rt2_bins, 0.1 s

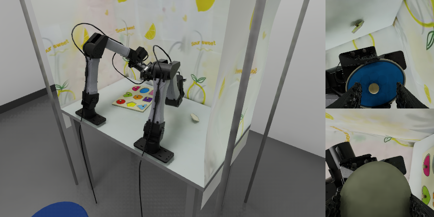R 378 -2 170, 41 91 5, 10 0 -99, 59. L 383 46 170, 13 -91 -39, 93 -2 37, 36. Camera -633 -763 787, 67 51 -54, 60 -80 0

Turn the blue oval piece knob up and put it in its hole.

0 128 128 128 128 128 128 204 128 125 128 128 127 128 162
